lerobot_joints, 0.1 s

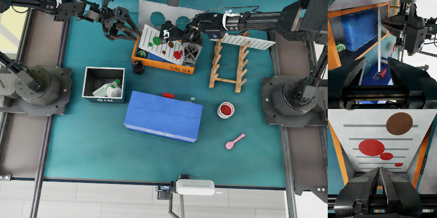R joints -24 22 13 1 54 -15, 165 -85 33, 0 2 -100, 99 -16 0, 0. L joints 53 4 44 -89 52 40, 192 119 123, -15 -87 -47, -6 -46 88, 36. Camera -277 6 836, 27 0 -96, 4 -100 1
{"right_j1.pos": -24.5, "right_j2.pos": 21.6, "right_j3.pos": 12.7, "right_j4.pos": 0.9, "right_j5.pos": 54.2, "right_j6.pos": -15.4, "right_grip.pos": 0, "left_j1.pos": 52.8, "left_j2.pos": 4.5, "left_j3.pos": 44.0, "left_j4.pos": -89.1, "left_j5.pos": 51.8, "left_j6.pos": 40.0, "left_grip.pos": 55}

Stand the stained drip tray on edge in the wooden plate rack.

{"right_j1.pos": -24.5, "right_j2.pos": 21.6, "right_j3.pos": 12.7, "right_j4.pos": 0.9, "right_j5.pos": 54.2, "right_j6.pos": -15.4, "right_grip.pos": 0, "left_j1.pos": 49.4, "left_j2.pos": 7.8, "left_j3.pos": 41.3, "left_j4.pos": -92.9, "left_j5.pos": 49.5, "left_j6.pos": 41.9, "left_grip.pos": 55}
